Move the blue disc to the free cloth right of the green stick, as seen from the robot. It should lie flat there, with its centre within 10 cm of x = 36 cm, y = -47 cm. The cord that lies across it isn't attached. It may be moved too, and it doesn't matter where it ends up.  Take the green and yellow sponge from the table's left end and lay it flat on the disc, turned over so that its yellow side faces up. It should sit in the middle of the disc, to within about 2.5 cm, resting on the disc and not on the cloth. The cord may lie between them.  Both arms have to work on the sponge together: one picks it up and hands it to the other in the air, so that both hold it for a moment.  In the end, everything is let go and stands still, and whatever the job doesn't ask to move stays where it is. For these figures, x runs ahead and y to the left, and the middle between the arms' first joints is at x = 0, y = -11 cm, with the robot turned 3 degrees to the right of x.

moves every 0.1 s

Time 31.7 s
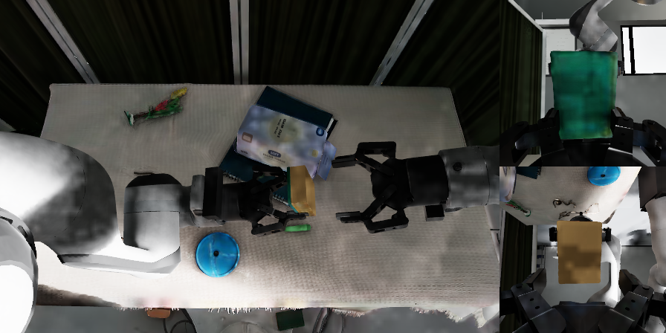C567 R539634293407536501498499400085e562546199 L531646294594466498498500400052e438562251

R497499500502500503500
hold
hold
hold
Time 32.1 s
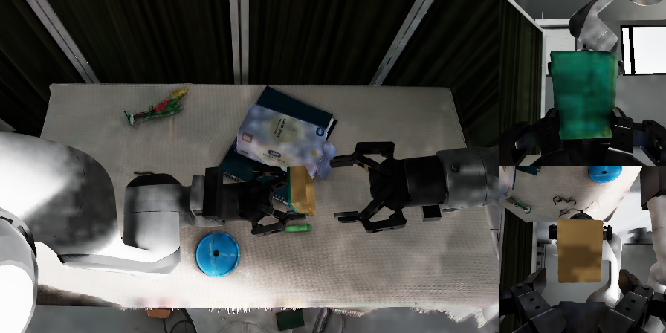C567 R538634293406535502498500400085e563546199 L531646294594466498498500400052e438562251

hold
hold
hold
hold
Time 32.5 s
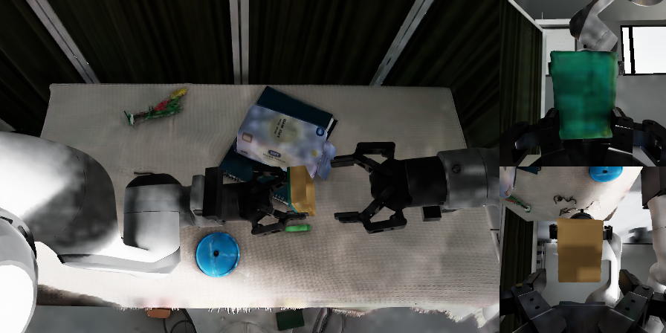C567 R538634293406534502498500400085e563546199 L531646295594466498498500400052e437562251

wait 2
L490499499
L479499500
R495504499499500497485 L465498499
R490508498499501495485 L453499497
R487512497499501492486 L447499495
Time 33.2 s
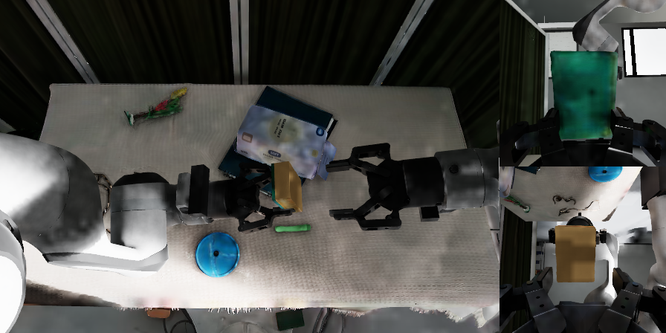C567 R537634293406535501499500400070e562546199 L523646296593464499499501400052e434562251

R480519496499502488500 L445498494
R474522494499502484500 L447497493
R470524492498503481500 L448495492499503502490
R476516491498503484500 L462495491499503503490
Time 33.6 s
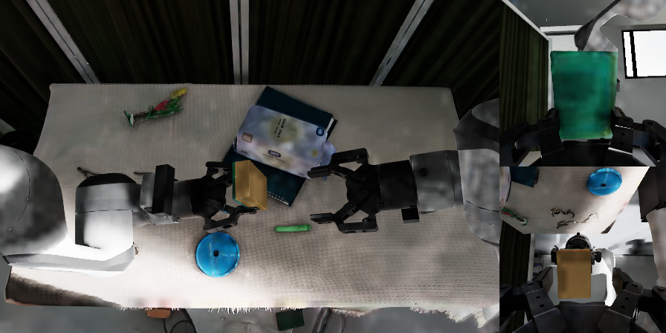C567 R530642292410544500500499400070e560546197 L507646297593464500501501400052e428562250

R476515490499504483500 L463494491499503503490
R477517491499505482500 L461494491499503503490
R475522491499505480500 L456494491498504503490
R480517491499505483500 L463495492498503503490
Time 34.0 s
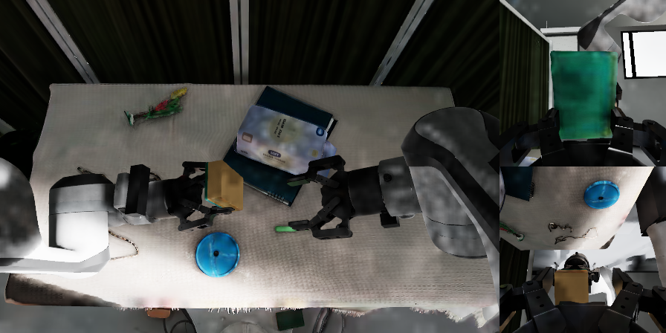C567 R522648291417556500499499400070e555546192 L496646297593464500501502400052e425562248

R479518491499505482500 L461495494498503503490
R479519492499505482500 L459495494499503503490
R477523492499505480500 L455495495499504503490
R482518493500505483500 L463495496499504503490
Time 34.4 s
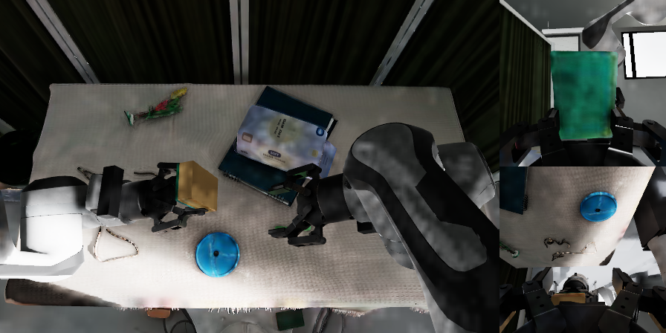C567 R514654288426567500498497400070e552547188 L484645296593464501501501400052e421561246

R481518493500505483500 L461495497499504503490
R481519494500505482500 L460495497499504502490
R479522494500506481500 L455496497498504502490
R484517495501505484500 L463497497498504502490
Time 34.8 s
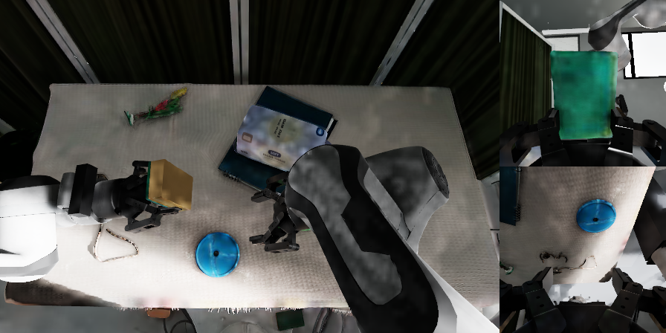C567 R506661286436577500495497400070e549547187 L472644296593464500501502400052e417562245

R483518495501504483500 L460498498498504502490
R483520496501504482500 L458499497498504502490
R480524496500505480500 L454499498498504501490
R485520497500504483500 L462501498498504501490
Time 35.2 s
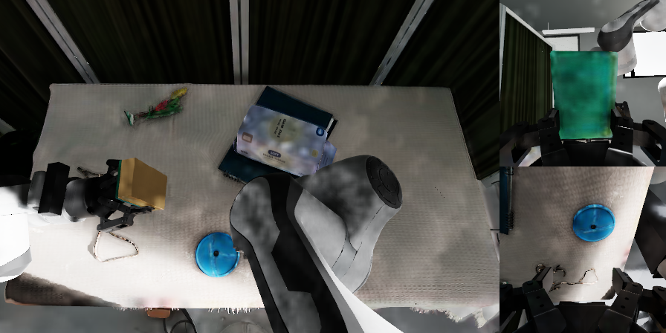C567 R499666284448586502493497400070e546548186 L461642296594465500501502400052e413562243

R482521498500503484500 L460502499498504501490
R480523501500503483500 L458502499498504501490
R475526502500503482500 L453502499498504501490
R477520505500503486500 L461502499497504501490
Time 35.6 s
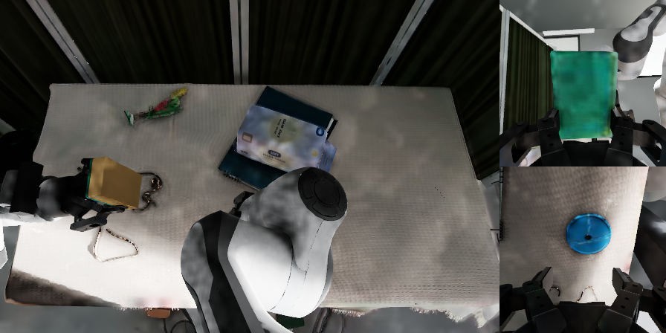C567 R494673280464593502491498400070e545548188 L449642297594465500501503400052e409564243

R473520506499503487500 L459502499497504501490
R473522508499503486500 L457502498497504501490
R473523508499504486500 L454502498498505501490
R472516508500503492500 L465502498498504501490
